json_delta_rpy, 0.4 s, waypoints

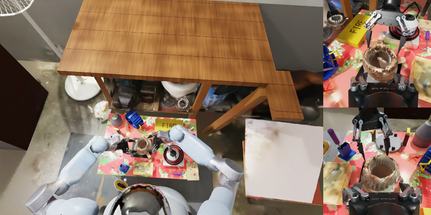R 420 61 79, -7 64 -77, 100 8 -2, 92. L 402 139 85, 20 -61 -76, -95 -32 1, 67. Camera 75 -31 1362, 45 1 -89, 6 -100 2

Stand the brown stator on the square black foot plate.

{"right": {"position": {"x": -1.3, "y": 18.6, "z": 10.2}, "rotation": {"roll": 1.2, "pitch": -0.3, "yaw": 0.5}, "grip": 0.58}, "left": {"position": {"x": 1.5, "y": 5.2, "z": 5.8}, "rotation": {"roll": -0.7, "pitch": -0.2, "yaw": 0.0}, "grip": 0.58}}
